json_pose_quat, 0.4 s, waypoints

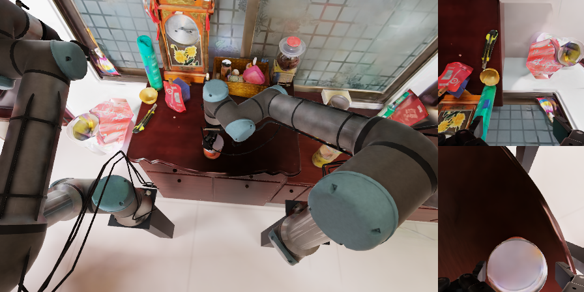R 273 39 122, 0 0 -100, -90 44 0, 87. L 368 498 427, 49 0 -87, 0 100 0, 87. Camera -184 7 957, 46 2 -89, 8 -100 2
{"right": {"position": [0.273, 0.039, 0.122], "rotation": [0.002, 0.531, -0.848, 0.002], "gripper": 0.087}, "left": {"position": [0.368, 0.498, 0.427], "rotation": [0.251, 0.000, 0.968, 0.000], "gripper": 0.087}}

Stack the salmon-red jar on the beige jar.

{"right": {"position": [0.266, 0.020, 0.099], "rotation": [0.000, 0.533, -0.846, 0.001], "gripper": 0.088}, "left": {"rotation": [0.252, 0.002, 0.968, 0.000], "gripper": 0.088}}
